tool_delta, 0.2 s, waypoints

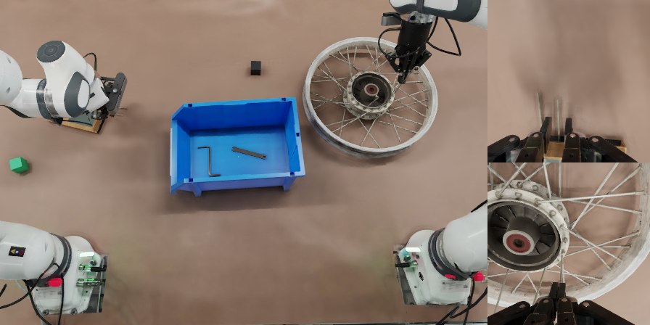R 465 902 582, 6 87 -49, 99 0 12, 2. L -454 1036 551, 0 100 6, -20 6 -98, 17. Camera 1065, -1 94 33, 100 1 0

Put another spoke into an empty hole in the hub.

R507500504499499500498 L503499502500501499499
